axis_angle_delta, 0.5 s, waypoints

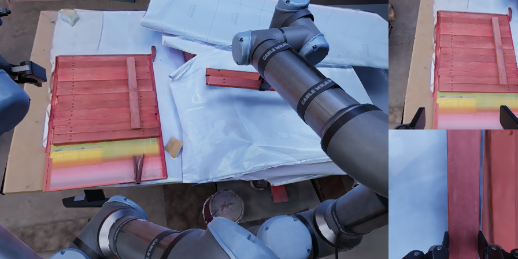R 499 -354 216, 0 -5 -100, 97 -24 1, 35. L 374 312 428, 47 -2 -88, 2 -100 3, 87. Camera -73 47 908, 51 -17 -84, -17 -98 9

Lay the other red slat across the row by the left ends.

right position: 13.0 15.6 -0.3; rotation: 0.07 -0.08 -0.99 22.0; gripper: 0.0
